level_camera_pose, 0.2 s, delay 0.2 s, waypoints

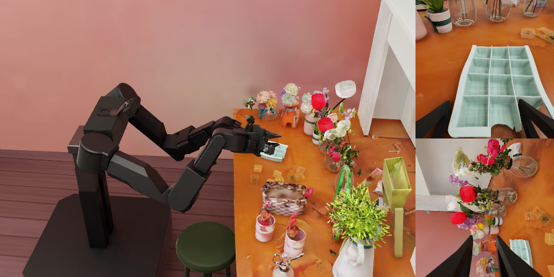R 250 961 1394, 89 24 38, -15 96 -26, 29. L 225 1184 1686, 87 41 -26, -29 0 -96, 83. Base. Camera 1204, 0 56 83, 100 0 0
R563740598589524538485596474029 L556796672587541474471500404083 B500500500

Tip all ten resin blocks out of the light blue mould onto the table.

R563740599589525539484595474030 L546791677592528472472498404084
